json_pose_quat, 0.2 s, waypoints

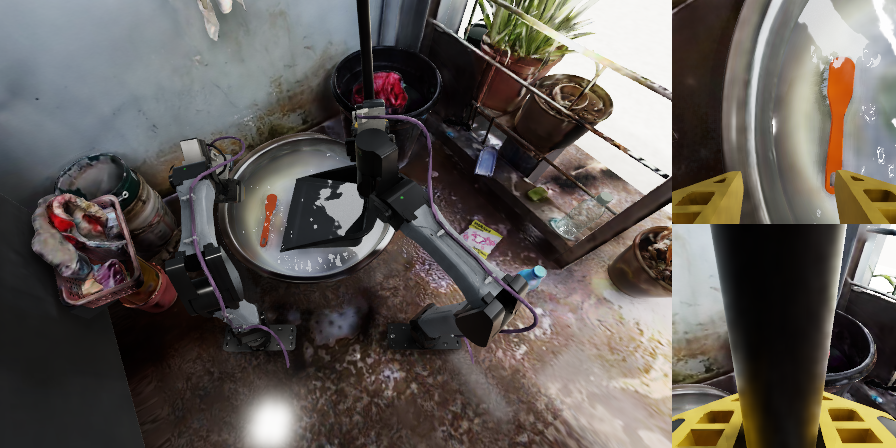R 370 -69 456, 100 -5 -8, -4 -99 13, 22. L 361 318 214, 46 0 -89, -1 -100 -1, 43. Camera -171 1 958, 50 1 -87, 0 -100 -2
{"right": {"position": [0.370, -0.069, 0.456], "rotation": [0.059, 0.735, 0.029, 0.675], "gripper": 0.022}, "left": {"position": [0.361, 0.318, 0.214], "rotation": [0.002, -0.971, 0.005, -0.239], "gripper": 0.043}}

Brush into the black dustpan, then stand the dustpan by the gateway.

{"right": {"position": [0.341, -0.110, 0.536], "rotation": [0.007, 0.717, 0.008, 0.697], "gripper": 0.000}, "left": {"position": [0.344, 0.328, 0.232], "rotation": [0.001, -0.972, 0.000, -0.235], "gripper": 0.045}}
